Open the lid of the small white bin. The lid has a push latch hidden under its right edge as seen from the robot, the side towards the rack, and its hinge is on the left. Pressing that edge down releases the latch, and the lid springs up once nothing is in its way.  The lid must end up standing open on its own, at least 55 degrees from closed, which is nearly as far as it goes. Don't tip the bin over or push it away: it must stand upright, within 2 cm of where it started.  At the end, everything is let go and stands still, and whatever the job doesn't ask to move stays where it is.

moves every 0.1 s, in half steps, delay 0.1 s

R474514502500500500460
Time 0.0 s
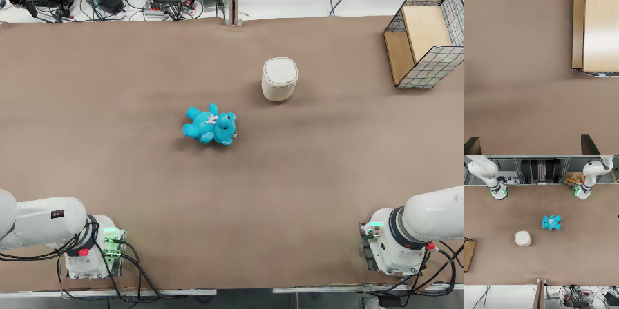C570 R642638415506600502600494500090e637590296

R446526504500500500460
R422540508500500502460
R408548507500502502460
R408552507500502502460
R434538506500504502460
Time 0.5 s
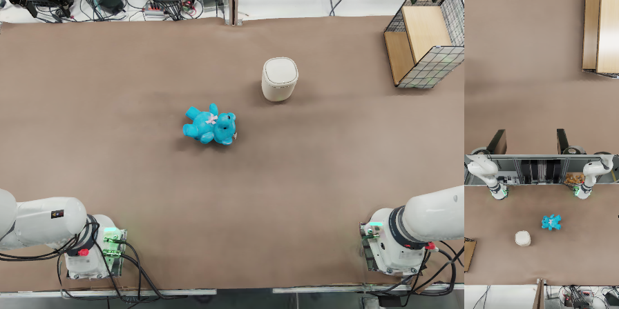C570 R631643416506600501600494502042e636590297

R438538506502504502465
R436538506502504502482
R424544506502504502492
R438536504
R434538504
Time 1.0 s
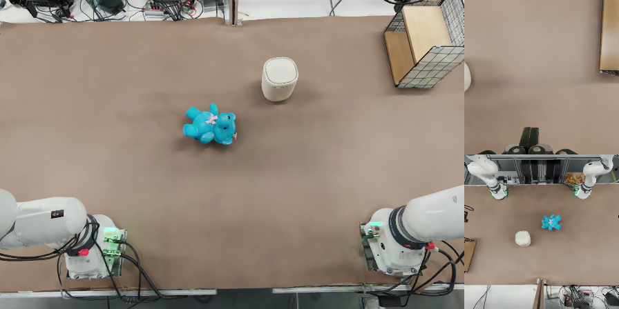C570 R618651417505600501600495501000e634591299

R434542506
R424548506502504504500
R442538504
R438542504
R436544506
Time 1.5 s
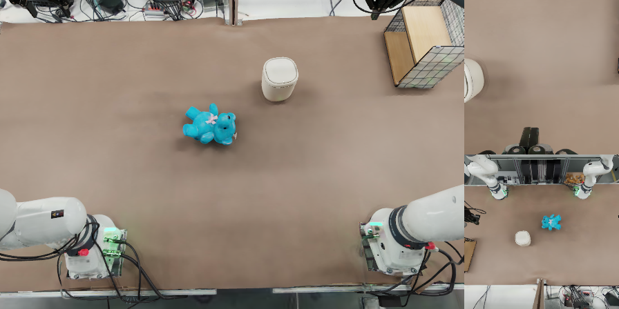C570 R606658418505600501600495501000e632592301

R424550506
R440540504
R438544504
R438546506500502502500
R432554508
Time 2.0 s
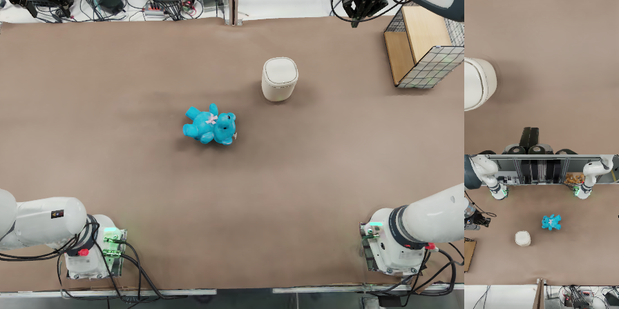C570 R594666419504600500600496501000e629593305

R446542506
R444548506
R442550508502504502500
R436556508
R450544506
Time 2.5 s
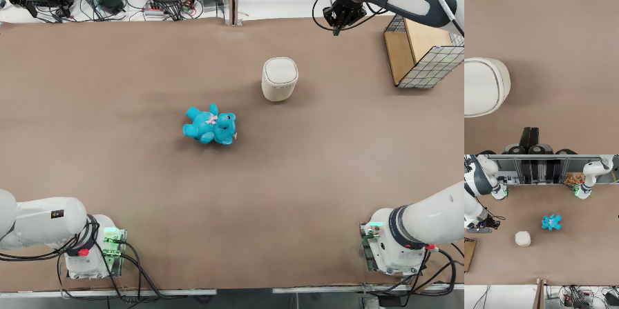C570 R583675420502600500600498502000e627595309

R450550506
R450554508
R442562510
R456550508
R458556508502502498500
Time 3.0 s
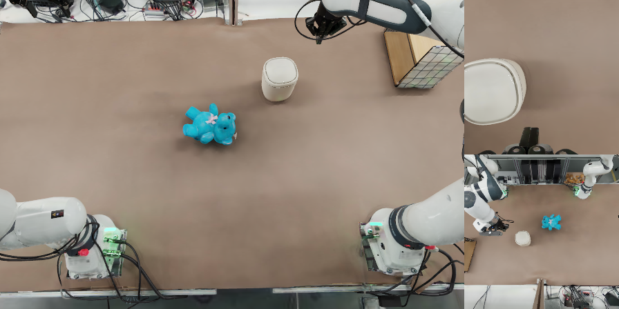C570 R572685420501600499600499501000e624598314

R458560510
R456562512
R464552512
R470548512
R476542512504502498500
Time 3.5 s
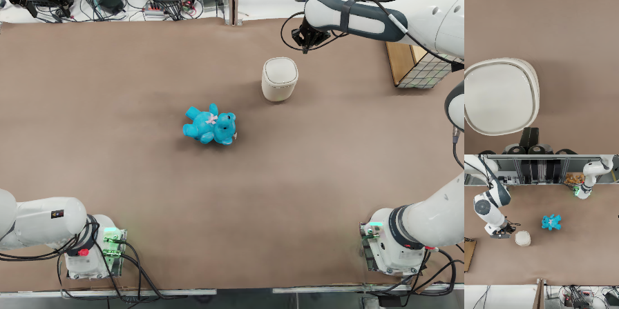C570 R564697420500600498600500501000e620602318

R480536512
R484530512
R486526510
R488520508
R490518508
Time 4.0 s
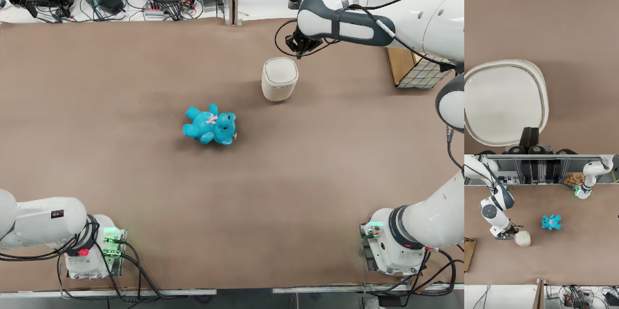C570 R561704421500600498600500501000e619604321

R490516508
R490516508504504498500
R490516508
R494512508
R496506508
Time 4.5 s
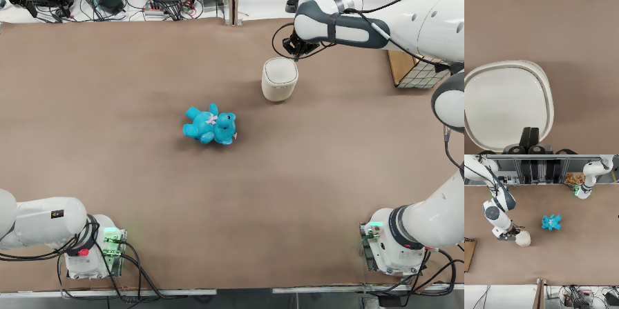C570 R559707421499600498600501501000e618606322

R498502508
R498498508
R498498508
R498498508
R498498508
R498498508
R498498506
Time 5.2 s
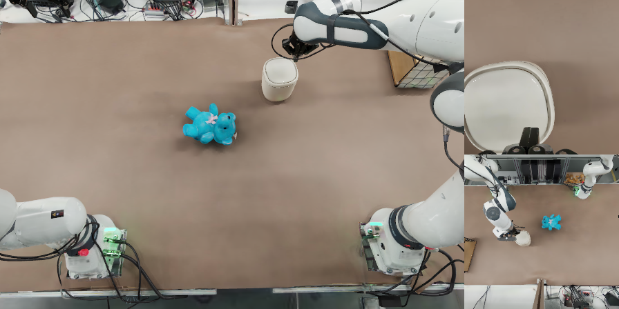C570 R559708421500600499600500500000e618606323

R498500504
hold
hold
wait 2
R498528510
R496550516
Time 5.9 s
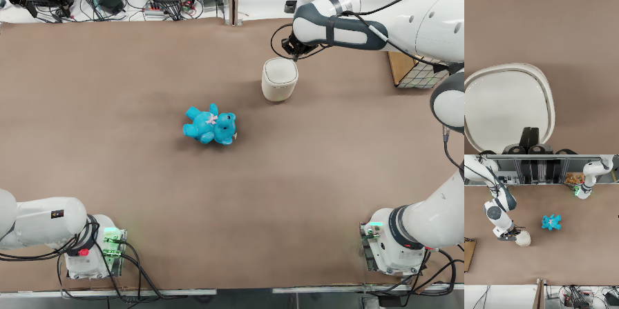C570 R558708422500600500600500500000e617606323

R496554516
R496560514
R498552510
R500542508
R502534506
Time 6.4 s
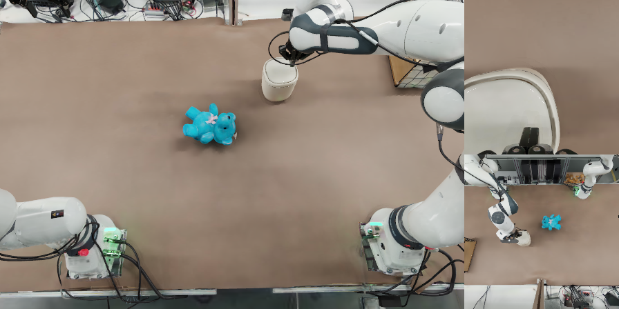C570 R557718424500600500600500500000e616610327

R502526504
R504516504
R504514502
R506514502
R506516502
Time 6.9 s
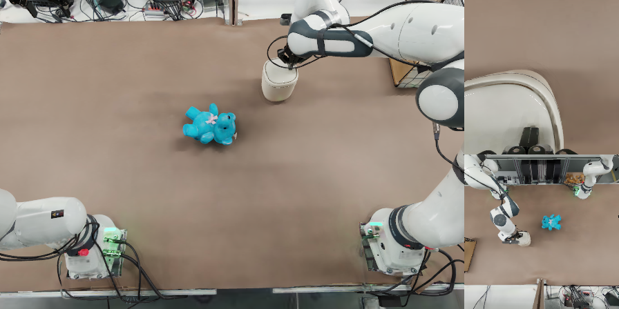C570 R557722424500600500600500500000e616612329

R506518500
R506518500
R506516500
R506516500
R506516500
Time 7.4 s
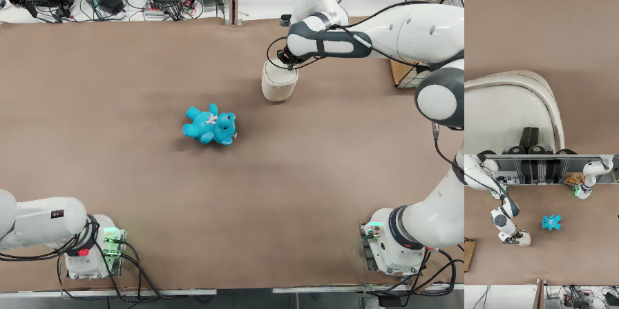C570 R557724424500600500600500500000e616612329

R506516500
R506514500
R506514500
R506514500
R506514500
R506514500
R506514500
R506514500
R506514500
R506514500
R508496500
R510476500
R522442502
R534410504
R556388502
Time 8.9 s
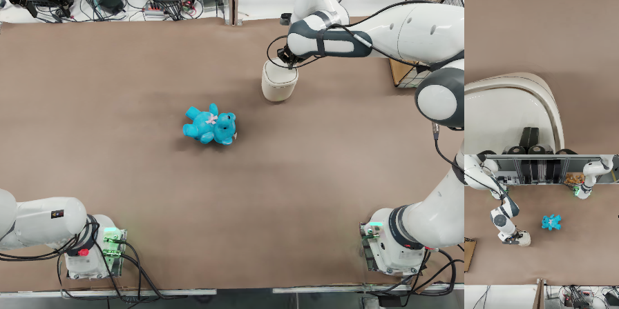C570 R557722425500600501600500499000e616611328

R574378498
R582390494494496500500
R580408490494496502500
R564434486492494504540
R548452480492494504540
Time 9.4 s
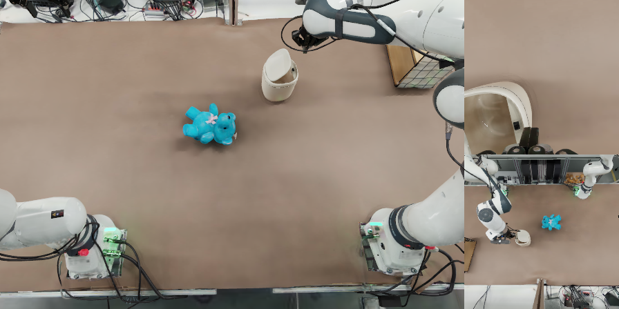C570 R569704430502600504600498498001e620606324

R526470474492494506540
R512480472492496506540
R504484470490496506540
R504486468490496506540
R504486468490496506534
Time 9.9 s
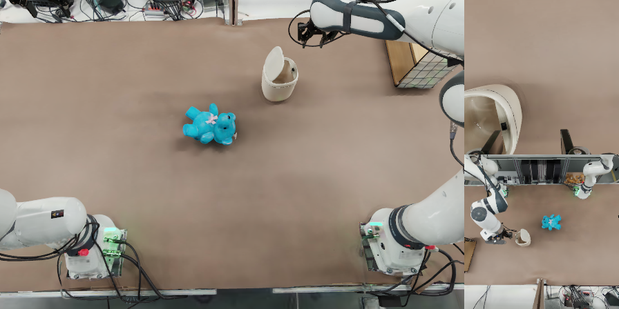C570 R573701431503600504600497498062e622605323

R502486470492496506521
R502486470492496506507
R502484470492496506500
R502486470492496506500
R502486470492496506500
R502486470492496506500
R502486470492496506500
R502486470492496506500
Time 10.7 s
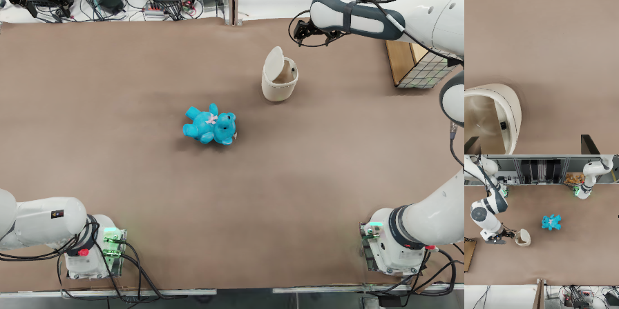C570 R573701430502600503600498498090e622604322

R504486474492496506500
R506488480496498504500
R506492488
R504498492
R502502494
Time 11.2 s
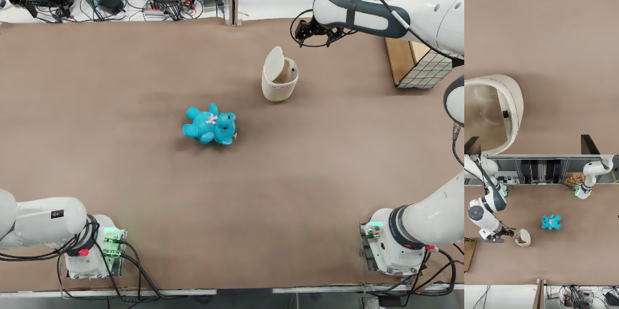C570 R573699427500600501600500500090e623603321

R502502496
hold
hold
hold
hold
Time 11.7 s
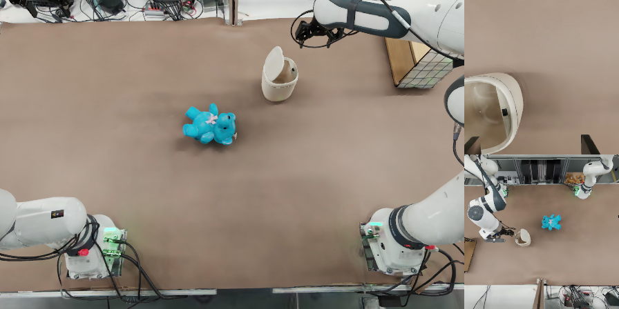C570 R574699427500600500600500500090e623603321

hold
hold
hold
hold
hold
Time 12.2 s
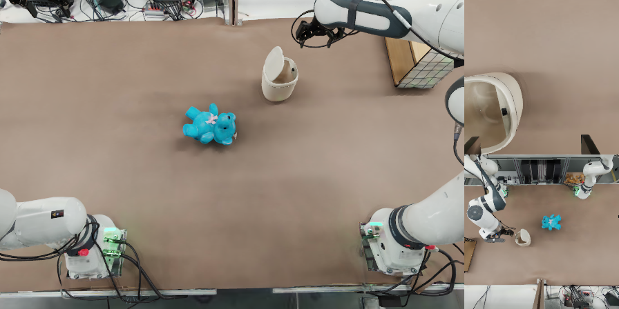C570 R574699427500600500600500500090e623603320

hold
hold
hold
hold
hold
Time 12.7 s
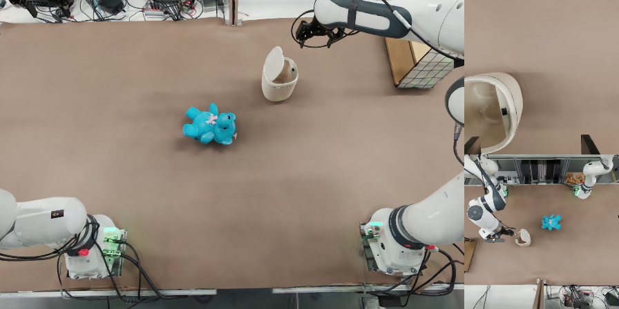C570 R574699427500600500600500500090e623603320

hold
hold
hold
hold
